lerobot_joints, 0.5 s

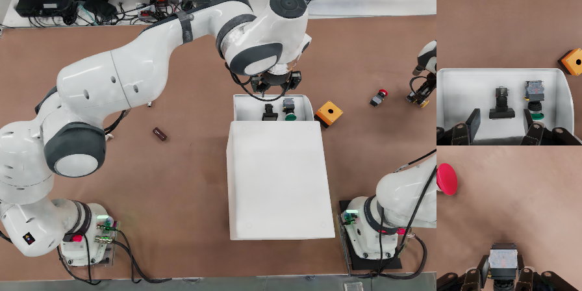R joints -16 30 -17 -118 16 146 -89, 501 -852 40, 1 0 -100, 70 -71 1, 36. L joints -51 37 -23 -61 16 103 -70, 343 -156 339, 10 -10 -99, 0 -99 10, 55. Camera -95 12 1038, 36 1 -93, -2 -100 -2
{"right_j1.pos": -15.8, "right_j2.pos": 29.7, "right_j3.pos": -17.0, "right_j4.pos": -117.6, "right_j5.pos": 16.4, "right_j6.pos": 146.2, "right_j7.pos": -88.9, "right_grip.pos": 42, "left_j1.pos": -50.7, "left_j2.pos": 36.9, "left_j3.pos": -22.6, "left_j4.pos": -60.6, "left_j5.pos": 16.0, "left_j6.pos": 103.1, "left_j7.pos": -70.3, "left_grip.pos": 65}

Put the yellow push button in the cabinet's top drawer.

{"right_j1.pos": -10.1, "right_j2.pos": 16.9, "right_j3.pos": -20.7, "right_j4.pos": -122.9, "right_j5.pos": 9.5, "right_j6.pos": 138.6, "right_j7.pos": -79.7, "right_grip.pos": 0, "left_j1.pos": -44.6, "left_j2.pos": 25.0, "left_j3.pos": -21.7, "left_j4.pos": -78.6, "left_j5.pos": 12.2, "left_j6.pos": 109.0, "left_j7.pos": -72.6, "left_grip.pos": 64}
